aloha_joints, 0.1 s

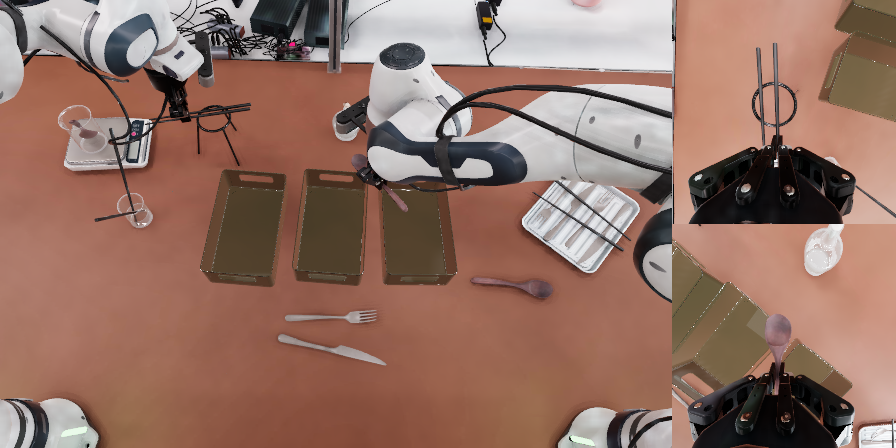R joints 30 33 11 -96 -7 128 4, 520 -103 122, -1 -1 -100, 63 -77 0, 10. L joints -2 34 -18 -91 13 123 54, 666 343 152, 1 0 -100, -98 -21 -1, 5. Camera -5 5 961, 45 -1 -89, 1 -100 2
[-0.037, 0.594, -0.311, -1.585, 0.226, 2.154, 0.940, 0.06, 0.519, 0.578, 0.190, -1.670, -0.124, 2.225, 0.068, 0.11]

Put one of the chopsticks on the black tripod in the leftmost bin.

[-0.029, 0.560, -0.322, -1.575, 0.205, 2.100, 0.945, 0.00, 0.578, 0.582, 0.186, -1.666, -0.128, 2.243, 0.204, 0.00]
